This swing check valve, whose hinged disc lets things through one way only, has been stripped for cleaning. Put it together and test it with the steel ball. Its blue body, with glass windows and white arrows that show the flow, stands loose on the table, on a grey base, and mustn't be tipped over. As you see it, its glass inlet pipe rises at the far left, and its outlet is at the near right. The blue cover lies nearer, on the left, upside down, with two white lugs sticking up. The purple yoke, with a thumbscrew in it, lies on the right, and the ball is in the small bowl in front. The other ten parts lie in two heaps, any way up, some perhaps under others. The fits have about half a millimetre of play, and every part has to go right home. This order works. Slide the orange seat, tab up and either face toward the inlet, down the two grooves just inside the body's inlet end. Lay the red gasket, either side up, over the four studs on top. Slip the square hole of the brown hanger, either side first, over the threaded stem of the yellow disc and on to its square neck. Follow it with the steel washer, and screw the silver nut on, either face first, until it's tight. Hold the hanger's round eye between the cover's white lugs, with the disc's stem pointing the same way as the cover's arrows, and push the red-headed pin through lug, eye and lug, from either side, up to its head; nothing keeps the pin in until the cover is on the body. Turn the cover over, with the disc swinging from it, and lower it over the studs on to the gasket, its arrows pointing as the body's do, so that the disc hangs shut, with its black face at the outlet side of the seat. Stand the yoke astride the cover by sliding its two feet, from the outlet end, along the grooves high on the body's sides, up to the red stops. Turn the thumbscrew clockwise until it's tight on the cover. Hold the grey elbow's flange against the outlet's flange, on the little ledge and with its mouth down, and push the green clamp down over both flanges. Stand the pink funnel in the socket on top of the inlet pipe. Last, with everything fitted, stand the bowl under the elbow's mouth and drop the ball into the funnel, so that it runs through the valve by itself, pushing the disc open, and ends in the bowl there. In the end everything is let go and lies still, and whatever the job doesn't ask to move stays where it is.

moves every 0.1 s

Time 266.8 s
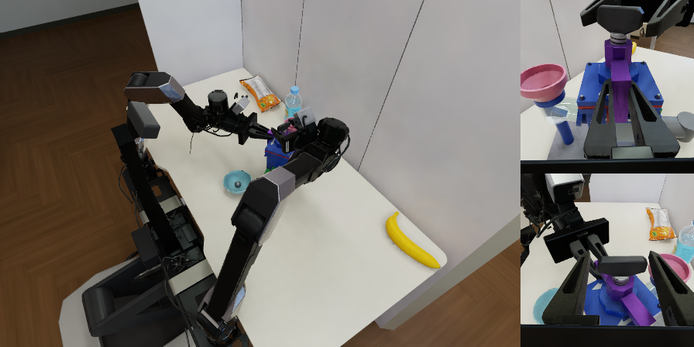C551 R513649418444511582583500556061 L508661419592499460460500408016

hold
hold
hold
R501499499500500500460
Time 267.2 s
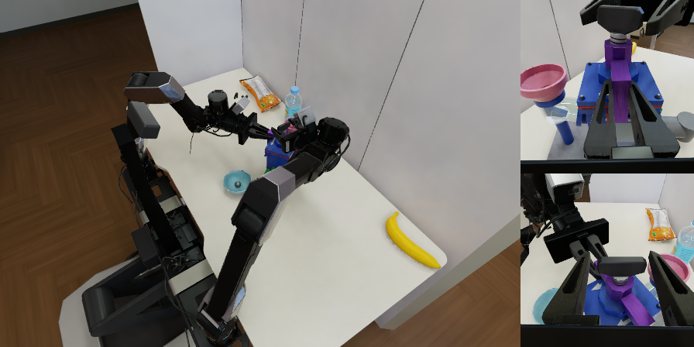C551 R514649418444511582583499556054 L508661419592499460460500408016

R501500499500500500460
R500500500501500500460
R499500500500500500460
R500500500500500500460
